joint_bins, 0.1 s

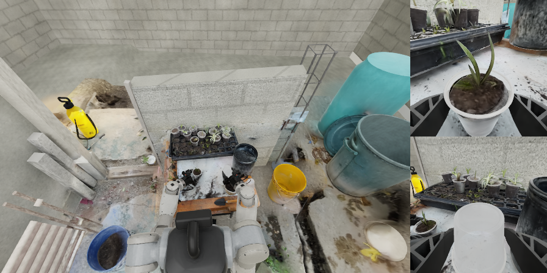R joints -102 -91 107 -119 -10 31 39, 463 -213 181, 89 30 -34, 32 -95 1, 65. L joints 74 -89 -84 -63 13 2 -43, 543 -7 40, 60 -72 -34, -77 -63 0, 62. Camera -109 -42 1249, 64 -3 -77, -8 -100 -2

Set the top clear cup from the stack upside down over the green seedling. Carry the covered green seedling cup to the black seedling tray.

134 128 119 134 125 128 127 192 128 128 128 128 128 128 128 188
